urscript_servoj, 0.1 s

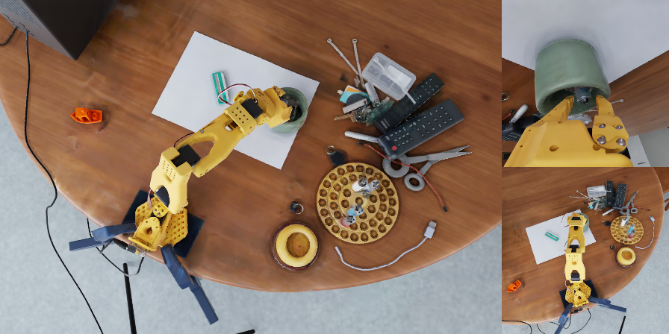R joints 21 24 -8 39 72, 302 -113 63, 54 -22 -81, 60 77 20, 25. Camera -10 -197 880, 19 10 -98, 45 -89 0
servoj([0.3626, 0.4219, -0.1311, 0.6767, 1.2616])
rq_move(207)

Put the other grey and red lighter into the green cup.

servoj([0.3756, 0.4279, -0.1439, 0.6838, 1.2570])
rq_move(196)
